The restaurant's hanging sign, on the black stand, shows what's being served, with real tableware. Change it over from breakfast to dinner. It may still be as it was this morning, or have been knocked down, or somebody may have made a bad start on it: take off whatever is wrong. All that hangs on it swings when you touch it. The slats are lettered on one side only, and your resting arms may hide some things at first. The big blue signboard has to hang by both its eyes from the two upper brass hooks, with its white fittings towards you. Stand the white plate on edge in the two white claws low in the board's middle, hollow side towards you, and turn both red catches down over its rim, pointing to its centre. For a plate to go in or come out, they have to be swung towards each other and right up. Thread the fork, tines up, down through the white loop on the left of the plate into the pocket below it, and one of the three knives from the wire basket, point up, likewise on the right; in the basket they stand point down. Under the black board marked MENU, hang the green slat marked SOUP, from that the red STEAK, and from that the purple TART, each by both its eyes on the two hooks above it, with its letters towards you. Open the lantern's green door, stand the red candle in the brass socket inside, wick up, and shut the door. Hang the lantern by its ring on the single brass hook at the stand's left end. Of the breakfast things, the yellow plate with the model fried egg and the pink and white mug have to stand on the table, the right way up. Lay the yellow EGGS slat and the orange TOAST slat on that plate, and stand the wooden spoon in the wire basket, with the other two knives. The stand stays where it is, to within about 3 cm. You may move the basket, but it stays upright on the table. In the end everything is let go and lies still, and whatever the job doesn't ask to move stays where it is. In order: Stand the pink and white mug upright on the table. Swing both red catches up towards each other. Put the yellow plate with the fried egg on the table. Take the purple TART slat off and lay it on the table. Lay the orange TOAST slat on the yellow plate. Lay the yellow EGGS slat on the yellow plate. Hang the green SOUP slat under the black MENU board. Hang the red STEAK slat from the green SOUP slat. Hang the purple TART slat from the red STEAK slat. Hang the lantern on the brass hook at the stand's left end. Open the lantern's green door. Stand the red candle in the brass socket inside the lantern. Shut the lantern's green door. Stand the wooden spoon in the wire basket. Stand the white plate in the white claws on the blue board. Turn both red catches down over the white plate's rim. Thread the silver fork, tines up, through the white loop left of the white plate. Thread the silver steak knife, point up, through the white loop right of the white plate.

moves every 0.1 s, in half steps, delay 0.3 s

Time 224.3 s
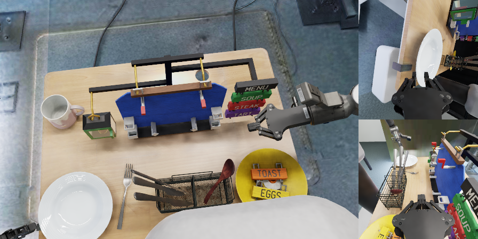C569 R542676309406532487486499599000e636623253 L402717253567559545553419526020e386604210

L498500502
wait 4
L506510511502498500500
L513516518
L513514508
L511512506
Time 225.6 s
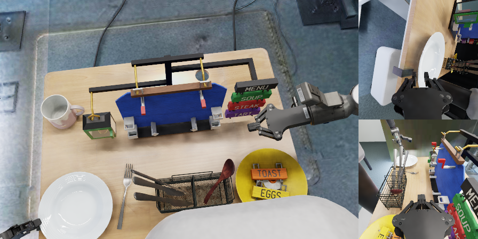C569 R542676309406532487486499599000e636623253 L404720256566559546553420527020e386606214

L511508504e501510494
L513508504e501510494
L508506501
L504504499500500498480
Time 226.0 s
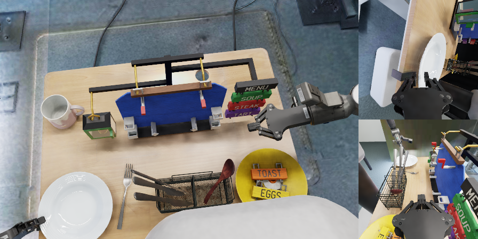C569 R542676309406532487486499599000e636623253 L406722258566559546553420526020e386607216

L502502502500500498480
L500502502500500500491
L498502500500500502492
L498502500500500502492
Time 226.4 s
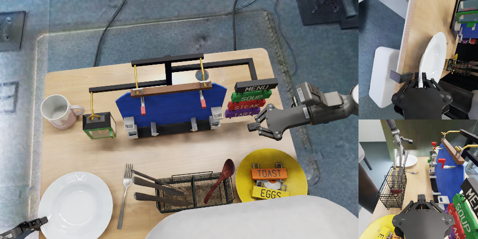C569 R542676309406532487486499599000e636623253 L407723258567558546552419526008e386608215

L498502500500500502492
hold
hold
hold
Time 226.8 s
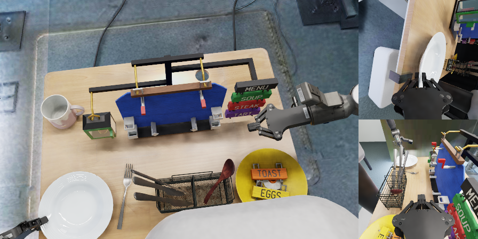C569 R542676309406532487486499599000e636623253 L407723258567558546552419526008e386608215

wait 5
L500478502
L500454502502502500492
L511442518512506502492
L523446532519510505494
L539448545525516508500
L544452550529522511500
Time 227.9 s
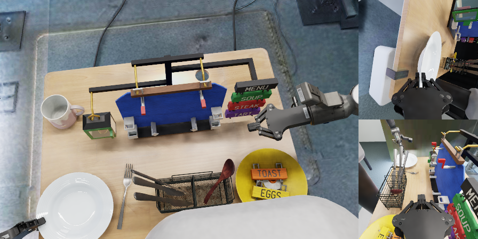C569 R542676309406532487486499599000e636623253 L408717258567559545555420524005e386604209

L549450555531522511500
L550454551531522511500
L552454550531522511497
L550456549530522513497
